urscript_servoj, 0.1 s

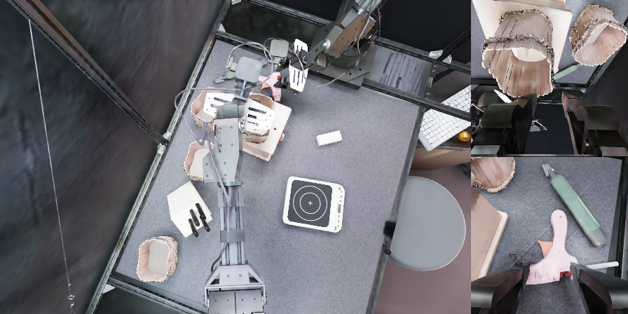R joints -22 -23 68 -49 34 94, 168 -306 65, 50 11 -86, 22 -97 1, 47. L joints 23 34 -42 -12 65 21, 218 -122 231, 5 -56 -82, 100 8 0, 33. Camera 135 148 914, 7 -20 -98, -94 -35 0
servoj([-0.3818, -0.4088, 1.1832, -0.8508, 0.5896, 1.6475]) # right
rq_move(34) # right
servoj([0.3928, 0.6018, -0.7292, -0.2022, 1.1267, 0.3600]) # left
rq_move(101) # left

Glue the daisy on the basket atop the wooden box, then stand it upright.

servoj([-0.4186, -0.4017, 1.1734, -0.8471, 0.5749, 1.6186]) # right
rq_move(59) # right
servoj([0.3944, 0.5887, -0.6663, -0.2077, 1.0785, 0.3741]) # left
rq_move(102) # left
